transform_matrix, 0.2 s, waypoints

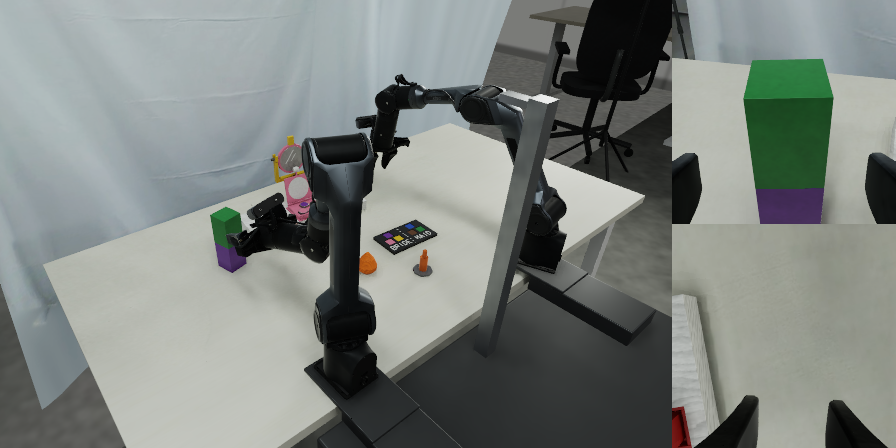R 479 -190 107, 24 -6 -97, -27 -96 0, 30. L 358 285 130, 92 29 -27, 30 -95 -1, 77. Camera -481 634 722, 69 -48 -54, -58 -82 0
right matrix: 0.932 -0.270 0.242 0.479 -0.262 -0.963 -0.063 -0.190 0.250 -0.004 -0.968 0.107; gripper: 0.030
left matrix: 0.260 0.298 0.918 0.358 0.066 -0.954 0.291 0.285 0.963 -0.015 -0.268 0.130; gripper: 0.077

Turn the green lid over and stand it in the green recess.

right matrix: 0.932 -0.270 0.242 0.479 -0.262 -0.963 -0.063 -0.189 0.250 -0.004 -0.968 0.107; gripper: 0.031
left matrix: 0.251 0.299 0.921 0.362 0.069 -0.954 0.291 0.284 0.966 -0.009 -0.260 0.133; gripper: 0.078
